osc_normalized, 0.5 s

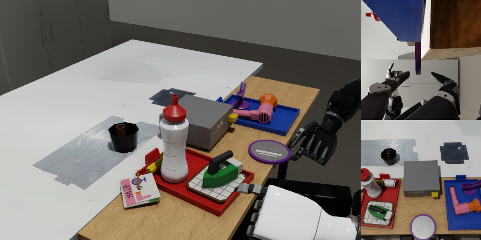R 249 -12 -1, 35 94 -1, 0 -1 -100, 31, tips 21 66 204, 17 119 202, 3 68 134, -20 76 137, -43 84 138. L 220 372 130, 80 -50 -34, 60 58 55, 59, tips 4 75 186, 9 154 181, 20 97 133, 42 104 129, 65 111 125. Camera 57 906 578, 45 -76 -48, -86 -51 1

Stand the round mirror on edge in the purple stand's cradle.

[0.061, 0.187, 0.001, 0.000, 0.000, 0.000, 0.41, 0.000, 0.000, 0.000, 0.000, 0.000, 0.000, 0.000, 0.000, 0.000, 0.000, 0.000, 0.000, 0.000, 0.000, 0.000, 0.000, 0.000, 0.000, 0.000, 0.000, 0.000, -0.40, 0.000, 0.000, 0.000, 0.000, 0.000, 0.000, 0.000, 0.000, 0.000, 0.000, 0.000, 0.000, 0.000, 0.000, 0.000]
